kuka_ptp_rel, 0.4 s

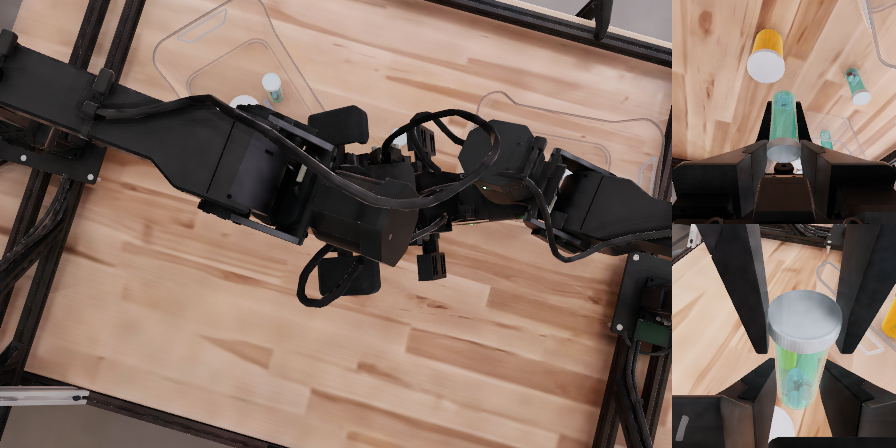R joints -9 95 52 9 -25 -16, -1 -3 146, -29 81 -51, 94 34 0, 22. L joints -4 109 99 -55 -11 -22, -2 0 186, 15 -43 -89, 94 34 0, 25. Camera -69 23 726, 7 2 -100, 27 -96 1

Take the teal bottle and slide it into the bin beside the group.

R: PTP_REL {A1 0.00, A2 -0.01, A3 0.00, A4 0.09, A5 0.00, A6 0.00}
R: GRIP(47.9)
L: PTP_REL {A1 0.00, A2 0.07, A3 0.21, A4 -0.23, A5 0.00, A6 0.00}
L: GRIP(0.0)
